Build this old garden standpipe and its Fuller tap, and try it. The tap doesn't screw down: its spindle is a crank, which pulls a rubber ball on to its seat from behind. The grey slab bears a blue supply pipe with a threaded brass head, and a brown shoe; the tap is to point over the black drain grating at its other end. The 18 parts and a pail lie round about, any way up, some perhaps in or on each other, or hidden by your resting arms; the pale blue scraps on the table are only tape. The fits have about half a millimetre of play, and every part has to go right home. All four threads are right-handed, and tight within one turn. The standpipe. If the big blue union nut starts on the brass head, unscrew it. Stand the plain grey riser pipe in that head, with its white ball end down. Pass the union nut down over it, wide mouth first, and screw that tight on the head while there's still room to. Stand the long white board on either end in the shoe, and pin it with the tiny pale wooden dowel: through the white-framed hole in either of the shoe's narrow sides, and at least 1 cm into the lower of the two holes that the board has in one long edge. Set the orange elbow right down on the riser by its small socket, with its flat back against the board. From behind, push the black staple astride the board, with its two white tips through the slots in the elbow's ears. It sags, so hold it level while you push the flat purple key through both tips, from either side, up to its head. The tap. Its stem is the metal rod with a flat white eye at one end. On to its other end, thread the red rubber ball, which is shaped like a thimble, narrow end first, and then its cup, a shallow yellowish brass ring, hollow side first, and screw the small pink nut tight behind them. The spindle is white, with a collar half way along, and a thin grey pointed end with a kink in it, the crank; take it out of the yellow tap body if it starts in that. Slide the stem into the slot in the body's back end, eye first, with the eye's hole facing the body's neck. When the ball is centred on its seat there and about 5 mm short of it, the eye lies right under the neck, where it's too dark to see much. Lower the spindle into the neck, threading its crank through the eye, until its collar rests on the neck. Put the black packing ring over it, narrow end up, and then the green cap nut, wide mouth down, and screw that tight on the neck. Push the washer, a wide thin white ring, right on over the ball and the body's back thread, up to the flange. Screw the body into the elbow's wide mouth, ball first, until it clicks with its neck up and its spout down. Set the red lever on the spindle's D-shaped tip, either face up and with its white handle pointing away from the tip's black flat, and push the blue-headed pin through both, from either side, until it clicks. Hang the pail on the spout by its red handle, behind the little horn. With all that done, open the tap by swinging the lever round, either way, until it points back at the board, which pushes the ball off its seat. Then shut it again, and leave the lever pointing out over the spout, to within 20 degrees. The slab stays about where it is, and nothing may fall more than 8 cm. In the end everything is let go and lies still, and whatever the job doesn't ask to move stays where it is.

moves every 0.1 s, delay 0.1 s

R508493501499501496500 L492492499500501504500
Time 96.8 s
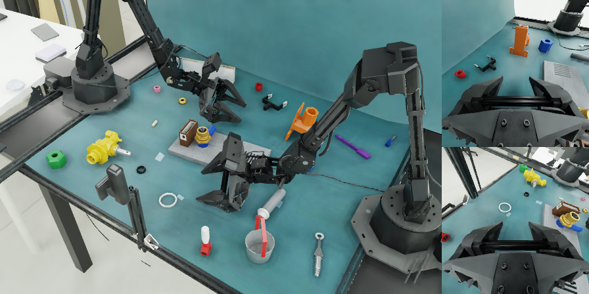C543 R489687420412544521514482597069 L519686487589541479478497403069

R517485502498503493500 L484485499501502508500
R518478502498503493500 L483478499501502507500
R516478501498503494500 L484478498501502506500
R515480501498503495500 L485480498501502505500
R516481501498503495500 L485479498501503505500
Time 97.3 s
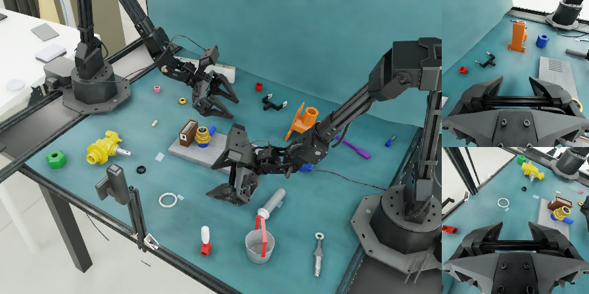C543 R497682420419554523516483597069 L512681486582552477476496403069

R516480502498503495500 L484479499501503505500
R517480502497504494500 L484478499501503505500
R517480501497504494500 L483479499501502505500
R517480501497503495500 L483480499501502506500
R516481502498503495500 L484481498501503505500
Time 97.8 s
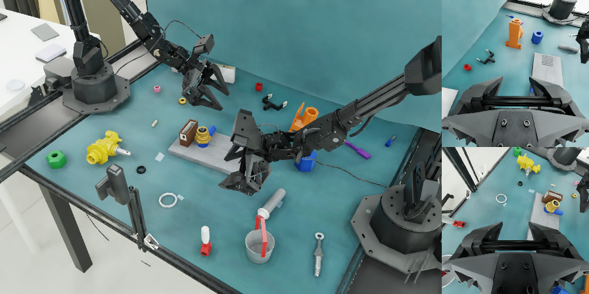C543 R504675421426563524520487597069 L505674486576560475472495404069

R516481502499503495500 L485481498501503505500
R514482501499503495500 L486481499501502504500
R513482501498503496500 L487481499501502504500
R514481502497504496500 L488480498502502504500
R513479503497504496500 L488478497502503504500
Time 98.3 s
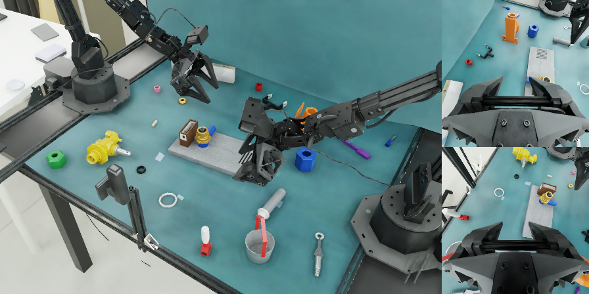C543 R513670421434571525524488596069 L497669486568568474470494405069

R512476503497504496500 L488476497503504504500
R511475503498503496500 L488475497502504504500
R512475503498503496500 L488476497502503504500
R512476503498504496500 L488476496501503504500
R511476504498504497500 L489477496502503504500
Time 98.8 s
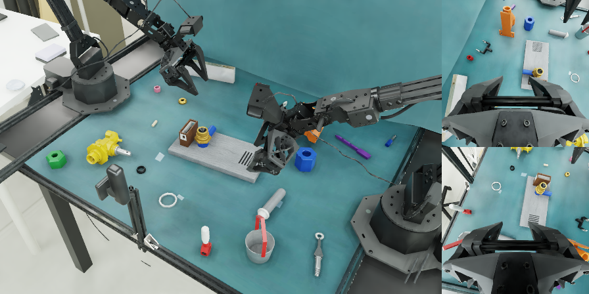C543 R520663421441577525528491596069 L490662486561575475466496406069

R510478503498503497500 L490478497502503504500
R510478504497504496500 L490478497502503504500
R510477504497504496500 L490477497502503504500
R511476503497504496500 L488476496502504504500
R512476503497505495500 L487476497503504505500
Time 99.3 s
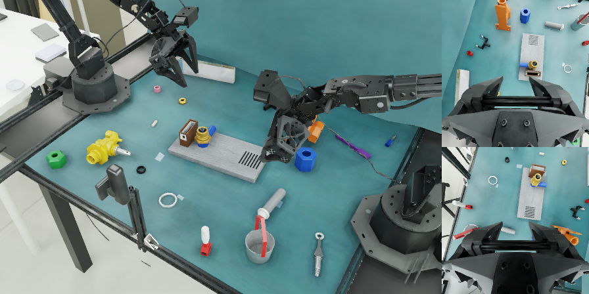C543 R527657422450583524533493594069 L483656486553581475462496407069

R512475503496505495500 L487476497503504506500
R513475503496505495500 L487476497504504506500
R513476504496505495500 L487477497504505506500
R512476503496505495500 L488477497503505506500
R511478503496505494500 L488478497503504506500
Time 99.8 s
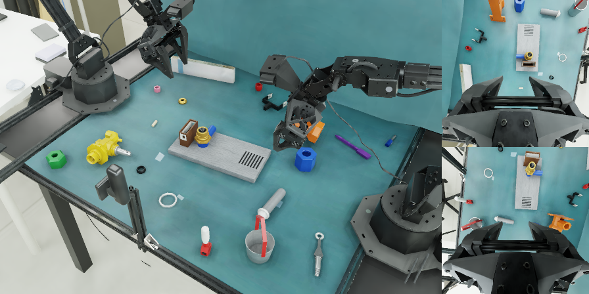C543 R535649422461590520541497591069 L475648485541589478456498410069

R511478503496505494500 L489479497504503506500
R511478503496505494500 L488478496504504506500
R512478503496505494500 L487478497504505507500
R514477503495506493500 L487478498505504508500
R514477503494506493500 L486478498506505508500
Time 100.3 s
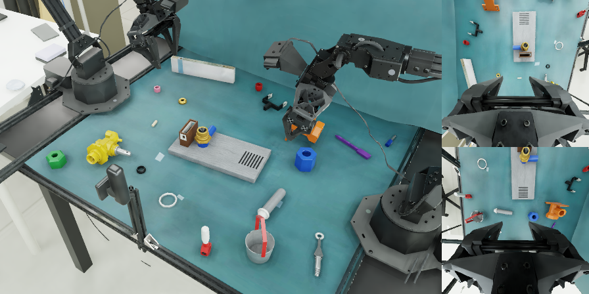C543 R542642423473595516547499588069 L468640485529594483452499412069

R515477504494506492500 L485479497506505509500
R515478503493506491500 L485479497506505510500
R513479503493506492500 L487480498507505509500
R512481503494506492500 L488482497506505509500
R506486502496504495500 L493488497504503505500
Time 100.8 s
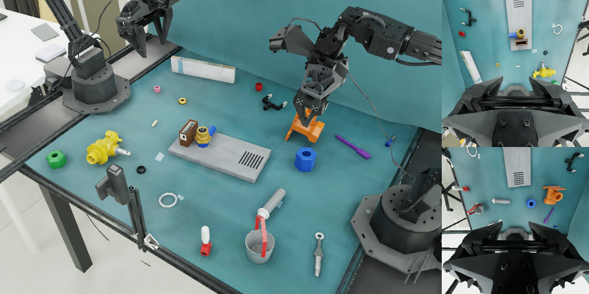C543 R549635423486599508555501584069 L461634485516598490446500416069

R501491502 L498492498
R498494502 L502495498
R496495502 L503496498
R496495502 L503497498
R496495502 L503497498
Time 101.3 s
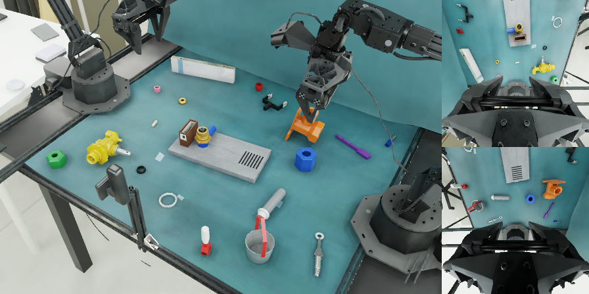C543 R551634423490599506557501582069 L459632485512599493444501417069

R496495502 L503497498
R496495502 L503497498
R496496502 L503497498
R496496502 L503497498
R498497502 L502498499
R498497502 L501499499
R498497501
R498497501
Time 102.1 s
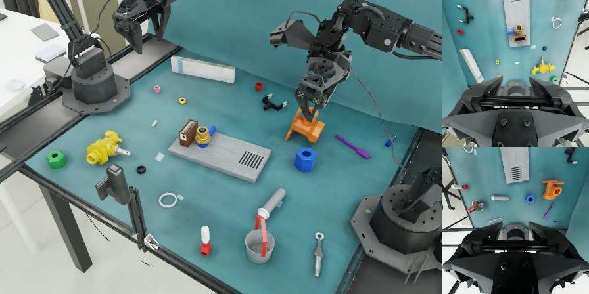C543 R551633423490599506557501582069 L460631484512599493444501417069

R498497501
R498497501
R498497501
R498497501
R499499501
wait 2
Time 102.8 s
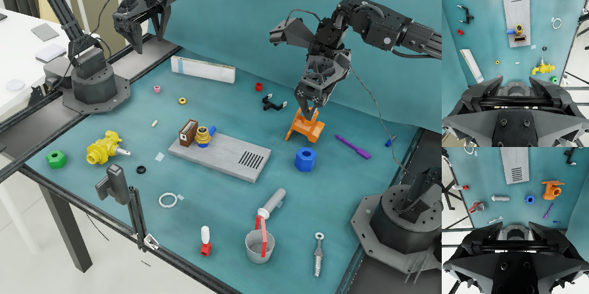C543 R550632424489599506557501582069 L460631484512599493444501417069

R498507500498507500500
R496515499496514499500
R496521498494517499495
R497524497494517498495
R497525497494518498494
R498525497493519498500
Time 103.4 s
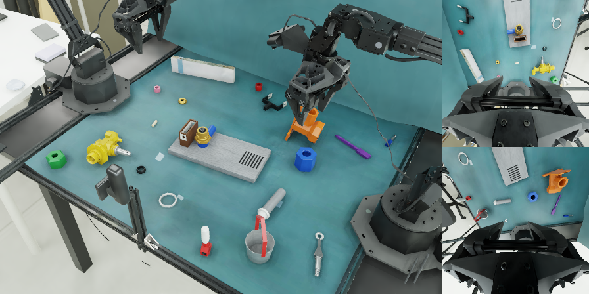C543 R548638424490599502574506567064 L460631484512599493444501417069

R498525497493518498495
R498524497494517498500
R498523497494517498495
R499523496494516498500
R499524496493517498495
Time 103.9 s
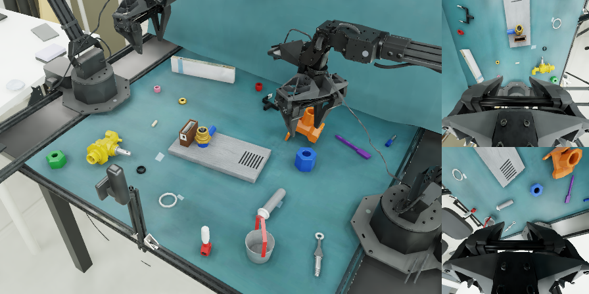C543 R546647423492600496590509542058 L460631484512599492444501417069

R499525497493518498500
R499525497493519498495
R499525496494518498500
R499524496494517498495
R499523496494517499500
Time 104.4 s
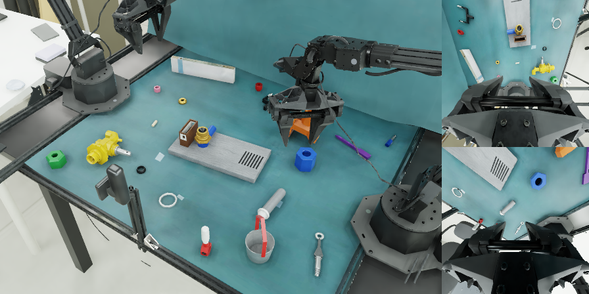C543 R544657422491599489599510511050 L460631484512599492444501417069

R499523496494517499495
R500523496493517498500
R499524495493518498500
R499525496493519498500
R499524496493518498500
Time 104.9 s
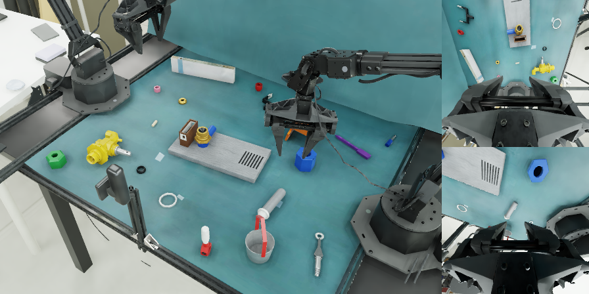C543 R542665422488598483598509482046 L460631484512599492444501417069

R500523495493517498500
R500524495493518498495
R500525495493519498495
R499525494493520498500
R500525494493520498500
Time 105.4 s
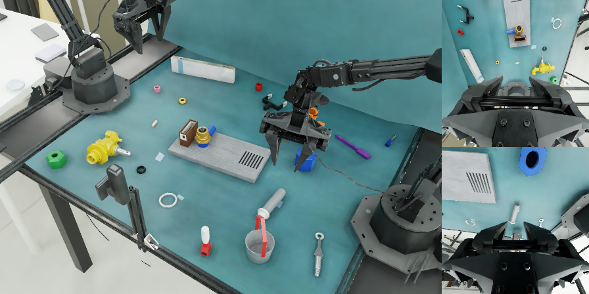C543 R540674421484596479590505456042 L460631484513599492444501417069

R502518495495513499500
R503515495496509499500
R503514494497506499500
R503515493497505498500
R503513494498503499500
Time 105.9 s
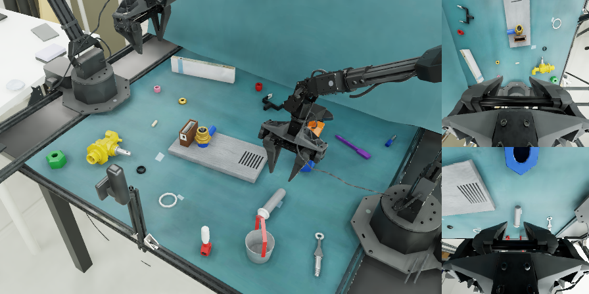C543 R539680420481595477581502441042 L460631484513599492444501417069

R503512494
R504512493
R504512492
R504510491
R504507492
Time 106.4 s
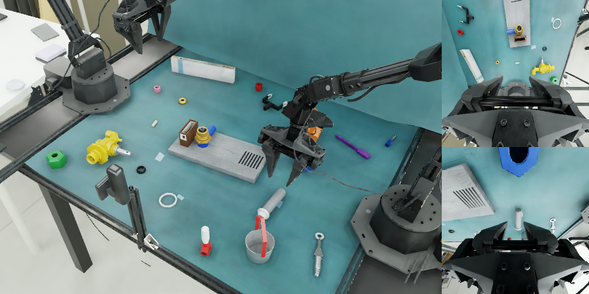C543 R539684420480595477578502438042 L460631484513599492444501417069

R504505492
R505505493
R505504493
R505503493
R505503493
R505503493
R505503493
R505503493
R503502495
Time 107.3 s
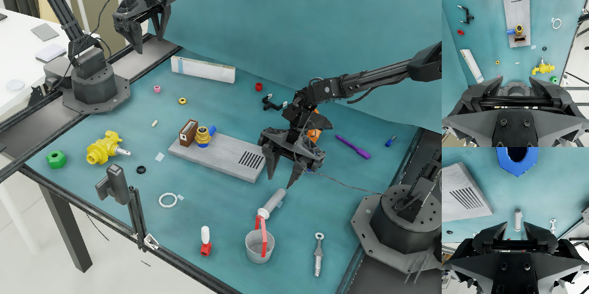C543 R539685419480595476579501438042 L460631484513599492444501417069

R502501497
hold
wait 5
R498508497
R497515495
R497516495
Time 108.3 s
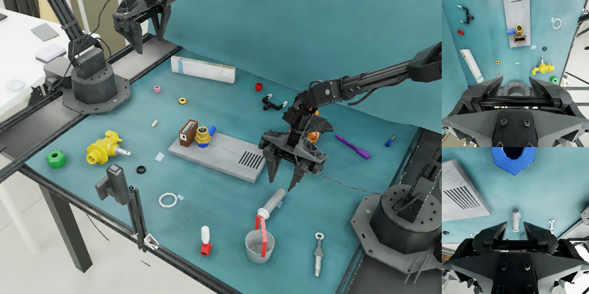C543 R539687418480595476579501439042 L460631484513599492444501417069

R498516496
R498515497
R498513496
R498511497
R499511497
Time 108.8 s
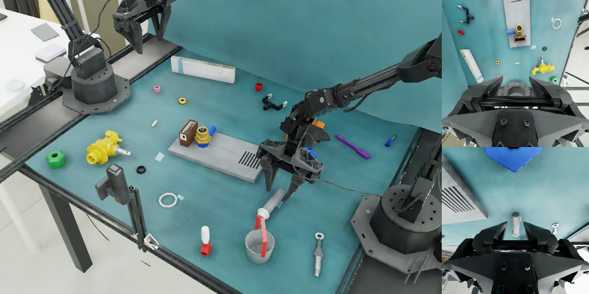C543 R538692416480595476579501439042 L460631484513599492444501417069

R499511497
R499511497
R500509498
R500506499
R500504499
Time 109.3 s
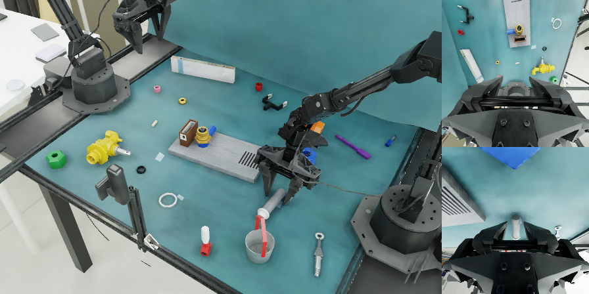C543 R537695415480595476579501439042 L460631484513599492444501417069

R501503499
R501503499
R501503500
R501502500
R501502500
R501502500
R501502500
R501502500
R501502500
hold
R500501500499500499460
R500500500500500499460
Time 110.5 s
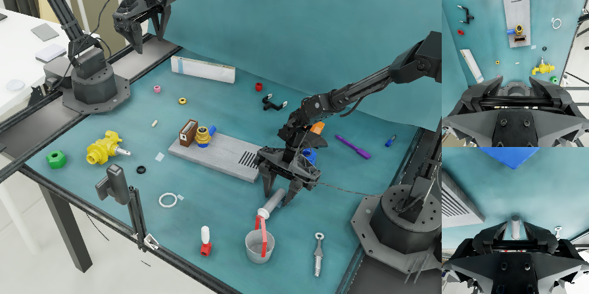C543 R537696415481595476579500439028 L460631484513599492444501417069

R500500501500500500472
R499499501500500500480
R499500501500500500480
R499499501500500500480
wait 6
R498500502
R499499501
hold
hold
R499492501 L502506502497502498500
R499484501 L504513503495504496500
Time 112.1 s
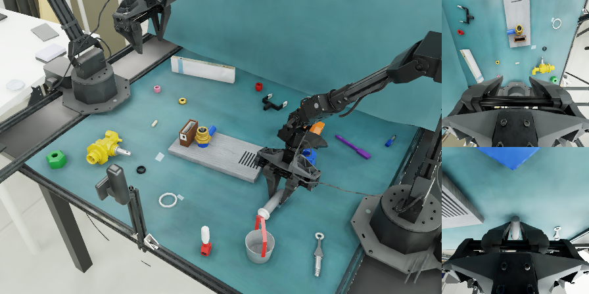C543 R538696415482595475580499440020 L460631484513599492444501417069

R496478504504499500490 L504516505493504495500
R493476507508498499490 L503516506493503495500
R487475511514495498490 L502516506494503495500
R482475515518493497490 L502516505494503495500
R478476519521492497490 L502516505494503495500
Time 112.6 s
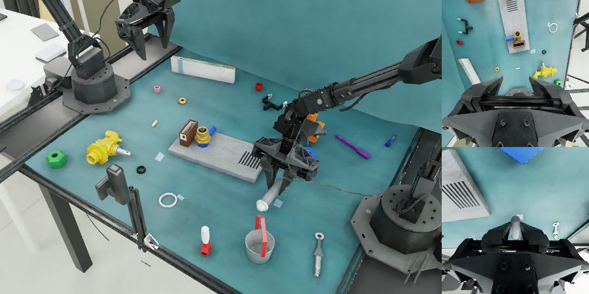C543 R535688418488598487582502442020 L463638485520596481437498422069

R477477522521492496490 L503517505493503495500
R479479520519493497490 L503517505493503495500
R482483517516494497490 L503517505493502495500
R484486515515494497490 L502517505493502495500
R484486515515494497490 L502517504493503495500
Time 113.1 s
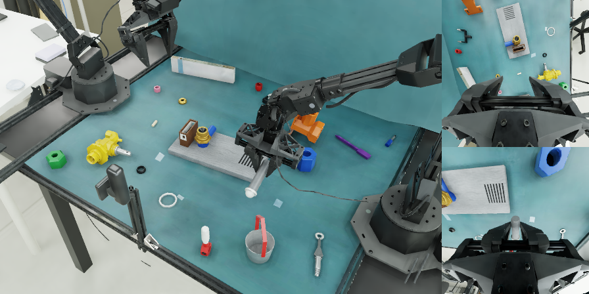C543 R528680426495599512587511452020 L464644487526592471432496427069

R482485516515494497490 L502517504493503496500
R482485515515494497490 L503517504493503496500
R482484516515495497490 L503517504492502495500
R483484515515495497490 L502517504492502495500
R483484514514494497490 L502517504493502496500
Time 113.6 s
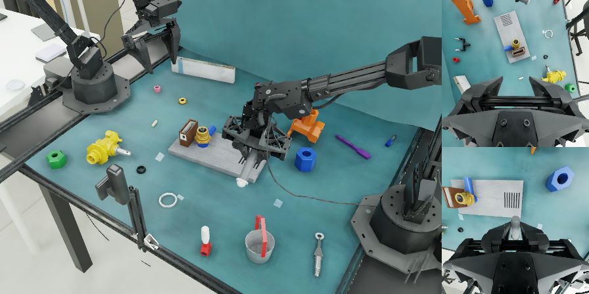C543 R522676432499595531591514460020 L466650488531587461427495432069

R484485514514494497490 L502516503493502496500
R484485514514495497490 L502516503492502496500
R483484514514495498490 L502517503492502497500
R482482515515495498490 L502518504492501497500
R481481516516494497490 L502518503492501497500
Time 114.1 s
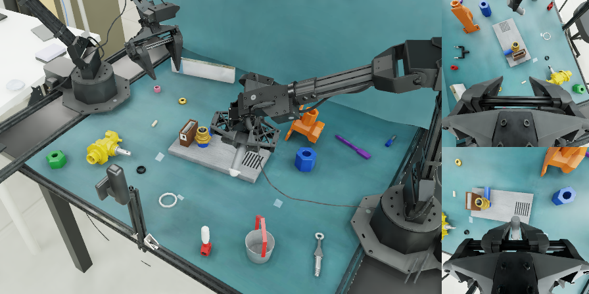C543 R516671439502587548594515470020 L468656490535580451422496438069

R481481516516494497490 L502518503492501497500
R482481516516494497490 L502518503492502498500
R483481515515495498490 L502518503492502497500
R483481514515495498490 L502518503491502497500
R483481514514495498490 L501518503491501497500
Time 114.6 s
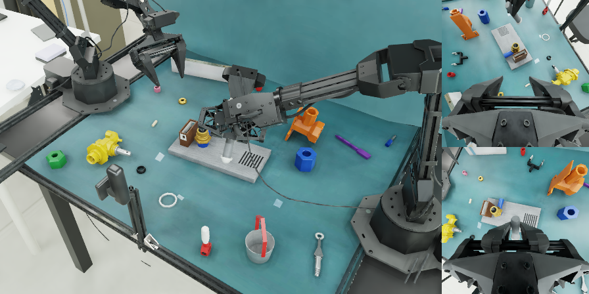C543 R509665446503574567597514481020 L470663492537571441417497444069

R483482513514495498490 L501517503491501498500
R483481514515495498490 L501517502491502498500
R482480513515495498490 L500517502491502497500
R481479514516494497490 L500516502491502497500
R481478515516494497490 L500516502491501498500
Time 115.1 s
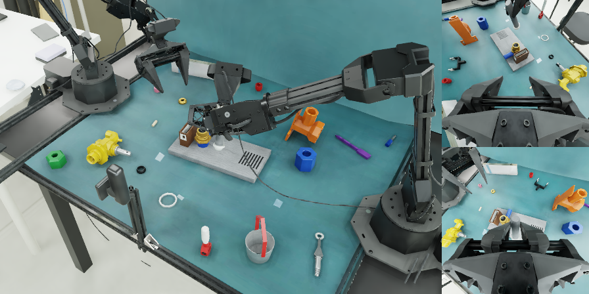C543 R503660452502559581599510491020 L472670493538563432413499450069

R481477515517494498490 L500515501490501498500
R481477515517494498490 L500515501490502497500
R480476516518494498490 L500514501491502497500
R480477515517494498490 L499512501492501498500
R483479513515495498490 L498509500493500499500
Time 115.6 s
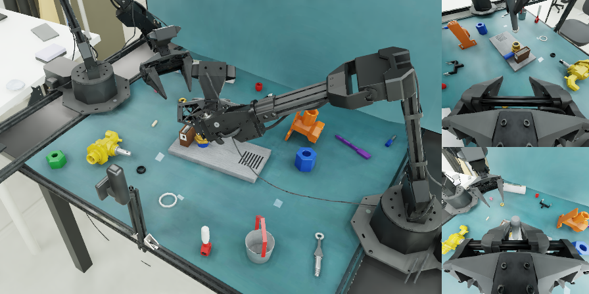C543 R497655458498542591600505500020 L473676495538554425411500455069

R486484511512496499490 L498510500493501498500
R489488510510497500490 L499511500492502498500
R491490509508498501490 L499510501492501498500
R494490506506499501490 L500504501494500499500
R497491505504500502490 L499500500496499499500
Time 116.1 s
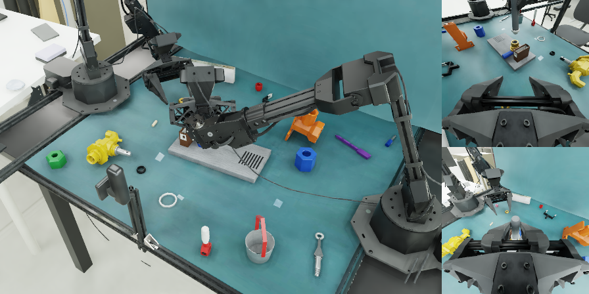C543 R491654461494529595600501506020 L474681495536547419409500459069

R499495504503500502490 L499498499
R499497504502500502490 L498498499
R499498504 L498498499
R500498503 L498498499
R500495503 L497498499
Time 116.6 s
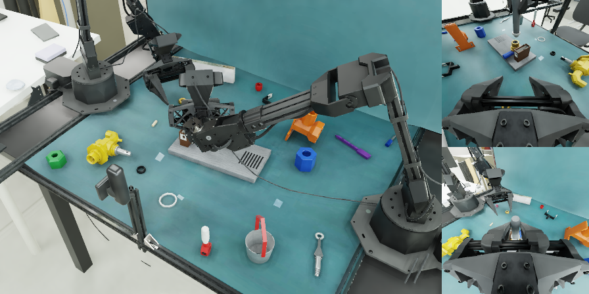C543 R491656462494528596600501506020 L474681496537546419409500459069

R500493503 L498498499
R500492503 L497498499
R500491503 L498498499
R500491503 L498497499
R500491503 L497498498
R500491503 L497498498
R501492502 L498497499
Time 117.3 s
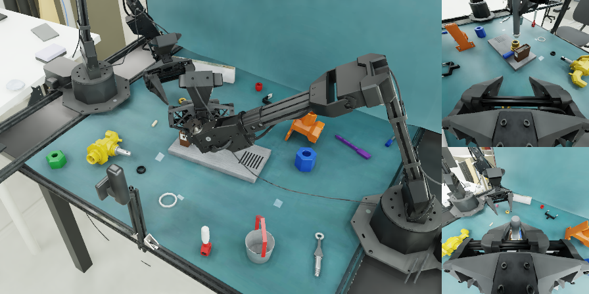C543 R491656462494528596600501506020 L474681496537546419409500459069

R501493501 L498498499
R500494500 L497498498
R501495500 L497498498
R501494500 L498498499
R501495500 L498498499
R501494500 L498497499
R501495500 L497498498
R501495500 L497498498
R501494500 L498498499
R501495500 L498498499
R501495500 L497498498
R501497500 L497498498
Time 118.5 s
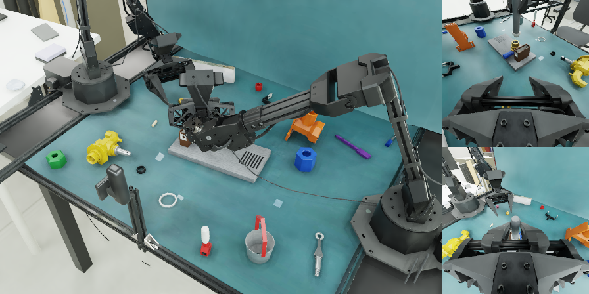C543 R491655463493527596600502506020 L474681496537546419409500459069

L498498499
L497498499
L497498498
L498498499
L498498499
R500504501 L497498498
R500507501500501499490 L497498498
R500508502499501498490 L498498499
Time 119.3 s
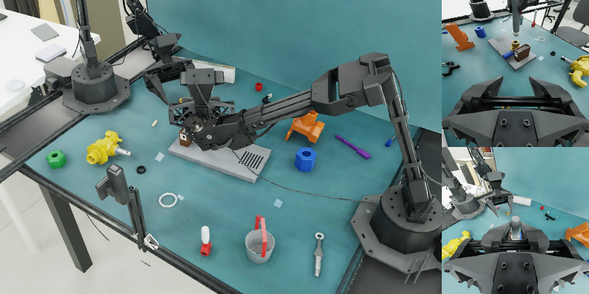C543 R491654463493526596600502506020 L474681496537546419409500459069

R500509501 L497498499
R500512502 L498498499
R499514502 L498498499
R498513501 L497498499
R498512500 L498498499
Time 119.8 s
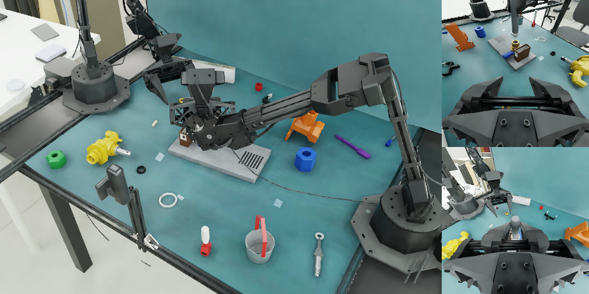C543 R491655463494527596600502505020 L474681496537546419409500459069

R499510500 L497498498
R499510500 L497498498
R499510500 L497498498
R499510500 L498498499
R499510500 L498498499
R499510500 L498498499
R499508500 L498498499
R499504500 L498499499
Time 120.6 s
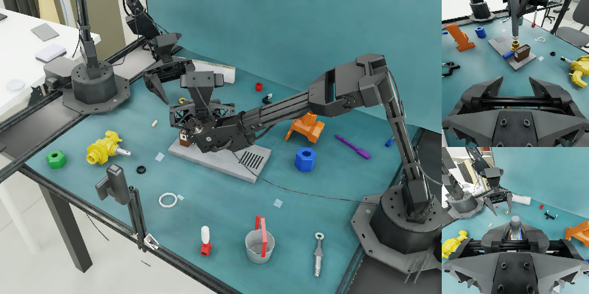C543 R491657463495527596600501505020 L474681496537545419409500459069

R499502500 L498499499
L497499499
L497499499
L497499499
L497499499
L497498499
L497499499
L498499499
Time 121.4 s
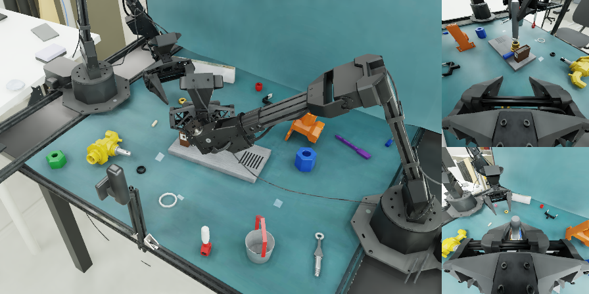C543 R491658463495528596600500505020 L474681496537544419409500458069

hold
hold
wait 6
R499499501
hold
hold
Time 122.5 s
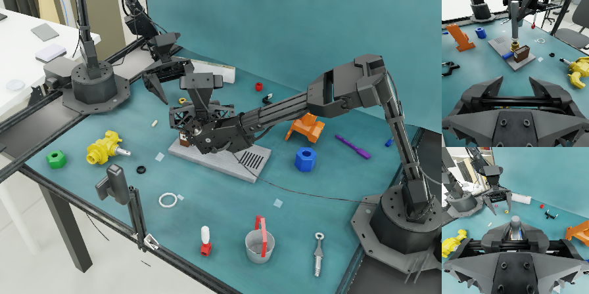C543 R491658463495527596600501505020 L473681495537544418409499458069

R500502500
R499504500
R500504500
hold
hold
hold
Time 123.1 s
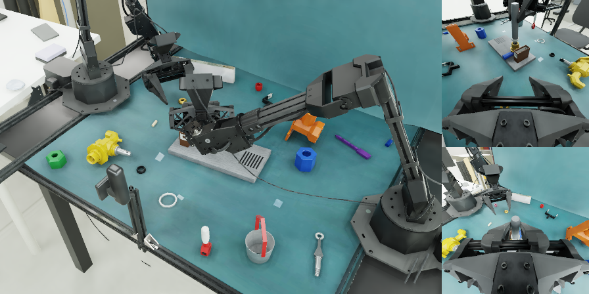C543 R491659464495528596600500505020 L473681495538544418409499458069

hold
hold
hold
R500502500
R500504500
R500503500
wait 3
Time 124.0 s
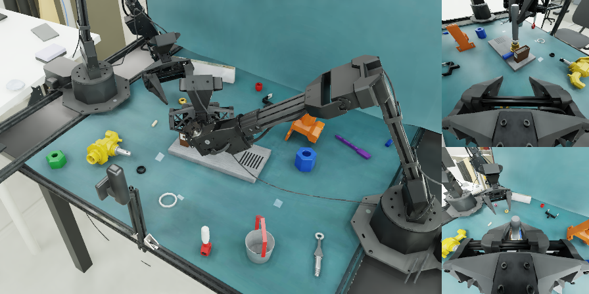C543 R491659464495527596600501505020 L473681495538544418409499458069

R501501500
R502501500
R502501500
R502501500
R502504500
R502506500
R502504500
R502504500
R502503500
R502503500
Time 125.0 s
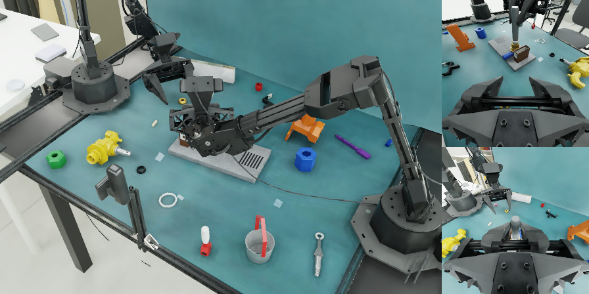C543 R491660464494527596600501505020 L473681495538544418409499458069

R501502500
R501502500
R501502500
R501501501
R501502500
R501502500
R501502500
R501502500
R501502500
R501502500
R501502500500500499522
R501501500500500499522
R501500500500500499518
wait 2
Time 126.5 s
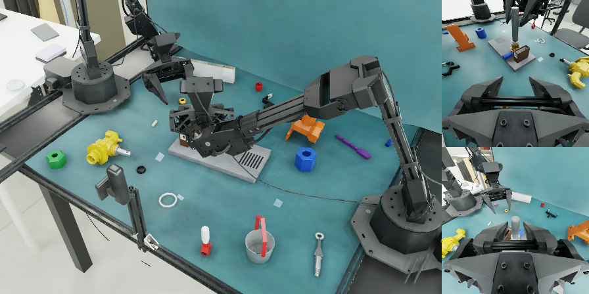C543 R491661464495527596600501505040 L473681495538544418409499458069

hold
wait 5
R501497490
R502494479
R501492475
R499489474500497501500
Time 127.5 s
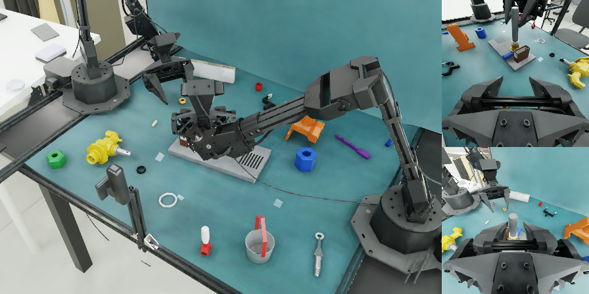C543 R492661460496528596600499504040 L473681495538544418409499458069

R503489477498491497500
R507492480496487493500
R510493485495484492506
R512496487495482491506
R514499490495482490505
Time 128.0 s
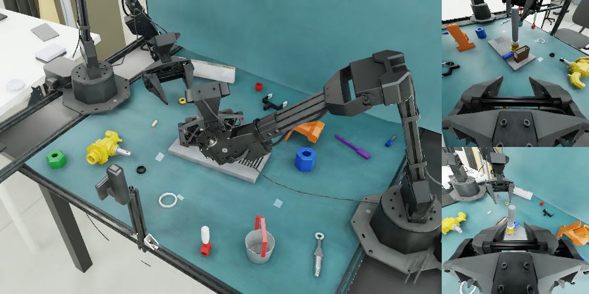C543 R495660453485534593597489520044 L473681495538544418409499458069

R516501493495483490500
R517502496495484490500
R518502498495485491500
R519503498495485492500
R519504498495485492500
